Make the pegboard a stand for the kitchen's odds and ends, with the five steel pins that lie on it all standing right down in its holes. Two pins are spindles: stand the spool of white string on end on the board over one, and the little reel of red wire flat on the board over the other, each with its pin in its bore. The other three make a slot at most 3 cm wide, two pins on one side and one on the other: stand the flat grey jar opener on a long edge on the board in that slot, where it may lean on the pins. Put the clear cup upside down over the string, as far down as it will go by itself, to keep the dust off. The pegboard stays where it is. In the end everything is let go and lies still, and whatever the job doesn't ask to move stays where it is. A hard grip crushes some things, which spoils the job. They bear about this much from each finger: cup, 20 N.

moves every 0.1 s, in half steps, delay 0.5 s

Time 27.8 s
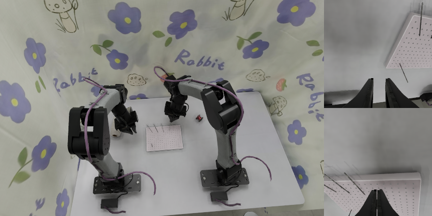C559 R506715359479596484597519488000 L463707339528593477593480531013

R461450518561472516500
R457448517561470516500
R455444517563472518500
R453442519563472518500
R453440517563472520500
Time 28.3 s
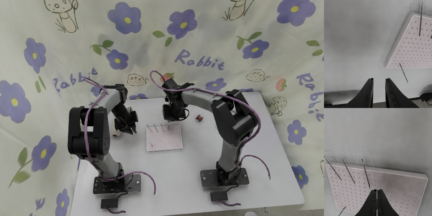C559 R503710357474596504596526514001 L463707339528593477593480531013

R453436517563472520500
R451434517563472520500
R451432517563472522500
R449432517565472524500
R451438515562474526500
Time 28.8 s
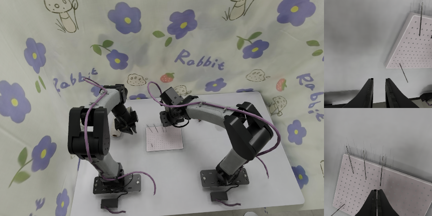C559 R498706352464590523588525540001 L463707339528593477593480531013

R449440515562476528500
R451448515562478530500
R453454515560480532500
R459464511556482532500
R461468512552484531500
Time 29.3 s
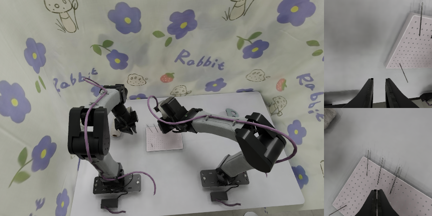C559 R493703349451579537576517563001 L463707339528593477593480531013

R465462518542490527500
R471464516535494522500
R473460518529496522500
R479472513523498517500
R483476511519500515500
